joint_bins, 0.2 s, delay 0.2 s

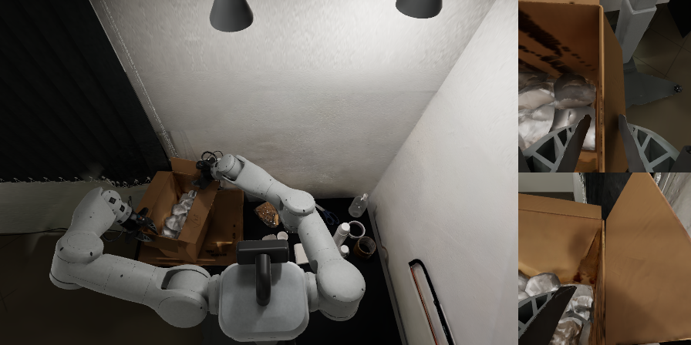R joints -17 -101 4 -39 51 24 26, 550 294 332, 27 74 -61, 96 -27 11, 66. L joints 122 24 -81 -80 -44 -38 -70, 278 431 314, -18 -44 -88, -96 26 7, 33. Camera -140 -7 1421, 54 1 -84, -2 -100 -3

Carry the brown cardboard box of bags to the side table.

128 128 128 129 128 127 128 136 129 130 129 128 126 126 130 36
